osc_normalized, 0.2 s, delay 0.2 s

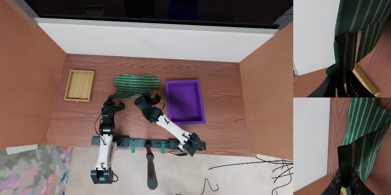R 339 45 235, 77 15 -62, -60 -15 -78, 11. L 303 284 217, 88 16 -45, -44 -9 -89, 12. Camera 73 19 1164, 26 1 -97, 4 -100 0

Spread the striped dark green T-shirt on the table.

[-0.105, 0.013, -0.099, -0.022, 0.045, 0.057, 1.00, -0.100, 0.013, -0.092, -0.007, 0.051, 0.030, 1.00]
